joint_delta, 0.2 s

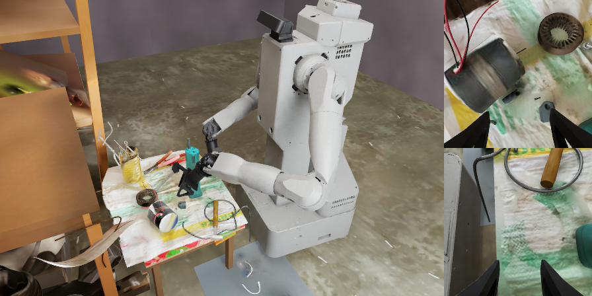R joints 11 -34 24 114 18 -25 64, 348 -77 94, 4 65 -76, 100 -7 -1, 38. L joints 34 44 -65 -106 77 34 -40, 573 72 153, 61 -26 -75, -40 -92 -1, 58. Camera 821 1257 1197, -29 -77 -56, -94 35 0

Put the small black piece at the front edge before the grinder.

R513464470497477539518504 L483483478523481480513499
